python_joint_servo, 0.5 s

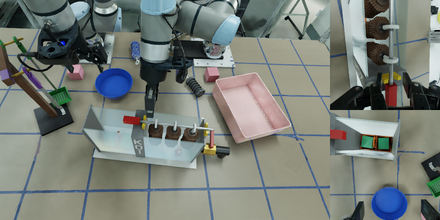R joints 93 -89 87 -86 -87 2, 485 -200 353, -5 5 -100, 1 -100 -5, 87. L joints -114 -105 -89 -51 98 -106, 591 0 298, 42 -5 -91, 90 -10 42, 37. Camera 874 6 796, -50 7 -87, 2 100 7
right.servo_j([1.623, -1.547, 1.514, -1.503, -1.521, 0.035])
right.gripper.move(0.087)
left.servo_j([-1.995, -1.841, -1.557, -0.891, 1.703, -1.853])
left.gripper.move(0.037)

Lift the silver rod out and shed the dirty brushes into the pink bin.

left.servo_j([-1.988, -1.883, -1.579, -0.819, 1.700, -1.846])
left.gripper.move(0.027)
